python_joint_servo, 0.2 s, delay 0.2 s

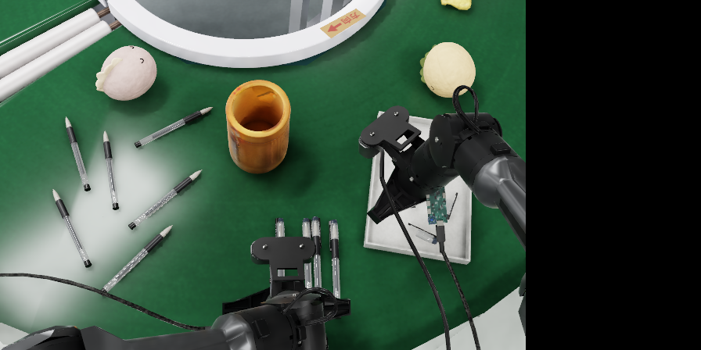R joints 7 108 -72 7 50 -37, 378 -220 65, 16 10 -98, -66 75 -3, 24. L joints -68 119 -77 27 49 -86, 231 -49 17, 37 2 -93, -3 100 1, 5. Camera 7 -9 850, 45 -1 -89, 0 -100 2
right.servo_j([0.129, 1.878, -1.257, 0.123, 0.868, -0.644])
right.gripper.move(0.024)
left.servo_j([-1.194, 2.082, -1.351, 0.467, 0.856, -1.493])
left.gripper.move(0.005)

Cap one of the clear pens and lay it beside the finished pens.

right.gripper.move(0.026)
left.servo_j([-1.202, 2.098, -1.409, 0.455, 0.881, -1.481])
left.gripper.move(0.000)
